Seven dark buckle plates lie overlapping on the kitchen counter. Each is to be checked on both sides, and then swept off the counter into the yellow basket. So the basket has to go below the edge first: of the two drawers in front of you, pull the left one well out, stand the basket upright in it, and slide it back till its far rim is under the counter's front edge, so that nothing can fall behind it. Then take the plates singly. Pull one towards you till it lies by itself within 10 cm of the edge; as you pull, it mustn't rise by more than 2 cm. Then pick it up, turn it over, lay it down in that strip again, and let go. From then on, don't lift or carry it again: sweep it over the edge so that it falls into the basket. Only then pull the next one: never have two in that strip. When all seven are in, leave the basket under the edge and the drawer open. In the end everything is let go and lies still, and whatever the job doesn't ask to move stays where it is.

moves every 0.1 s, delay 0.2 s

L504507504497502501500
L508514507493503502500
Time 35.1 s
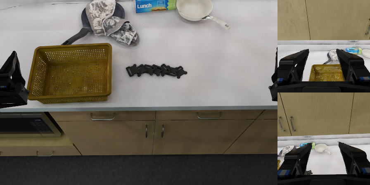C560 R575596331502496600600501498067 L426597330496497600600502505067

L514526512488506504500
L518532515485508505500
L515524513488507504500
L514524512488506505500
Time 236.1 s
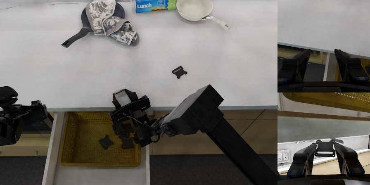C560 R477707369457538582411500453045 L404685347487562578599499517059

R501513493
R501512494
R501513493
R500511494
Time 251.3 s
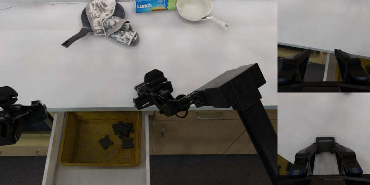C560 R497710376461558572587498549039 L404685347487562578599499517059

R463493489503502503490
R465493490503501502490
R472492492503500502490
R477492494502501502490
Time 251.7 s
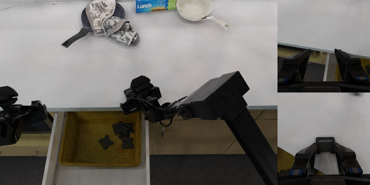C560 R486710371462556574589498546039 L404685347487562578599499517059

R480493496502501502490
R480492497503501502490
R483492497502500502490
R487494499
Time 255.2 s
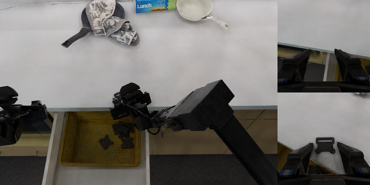C560 R478710368462552577589499545060 L404685347487562578599499517059

R500506496
R500506496
R500506496
R500506496
R500506496
R500506496
R500506496
R500506496
R500506496
R500506496
R500506496499499499472
R500506496499499499472
R502506497499500499481
R506506499499501499493
R505505499499500499493
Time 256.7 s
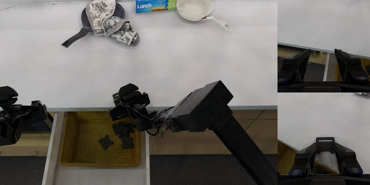C560 R476710367461552576589499546039 L404685347487562578599499517059

R505506499499500499493
R505499499
R505492499
R501477501499501499489
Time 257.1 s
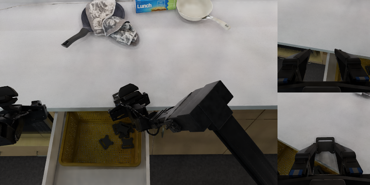C560 R476710367461551576589499546039 L404685347487562578599499517059

R497463502
R493457505
R488454507503500503490
R489462507503500504490
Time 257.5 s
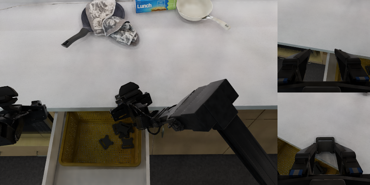C560 R479708366464556574589497546039 L404685347487562578599499517059

R490472505503500504490
R492477505503500503490
R491478504503499503490
R491478505504499503490
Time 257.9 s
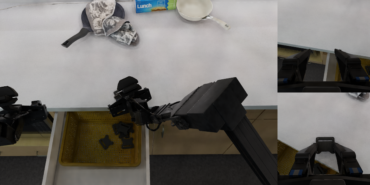C560 R478703367464557574589498545039 L404685347487562578599499517059

R491477505504499503490
R493482504503500503490
R495489502
R497495500
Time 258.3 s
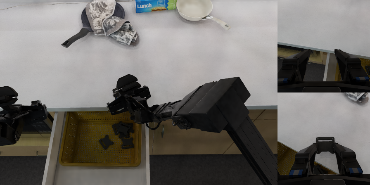C560 R477699368463555575589498545039 L404685347487562578599499517059

R497498499
hold
hold
hold
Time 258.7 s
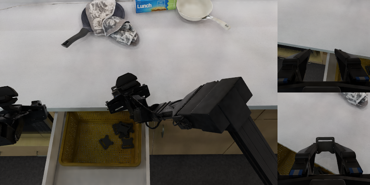C560 R476697368462553576589499545039 L404685347487562578599499517059

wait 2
R500499501491512518490
R500500500482525536490
R501500501477532545490
R503501501476533547490
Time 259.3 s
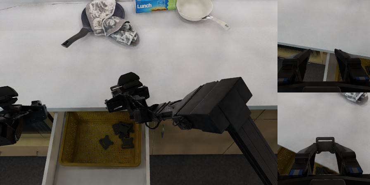C560 R476697368462553575592515536039 L404685347487562578599499517059

R504502502475534547490
R505502502475534546490
R505503502475533546490
R506504501475533546490
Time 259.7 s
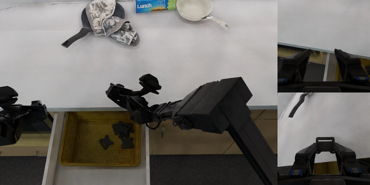C560 R474696368461554575568571484039 L404685347487562578599499517059

R507505502476533546490
R507506501475534546490
R507507501475534546490
R506509500475533545490
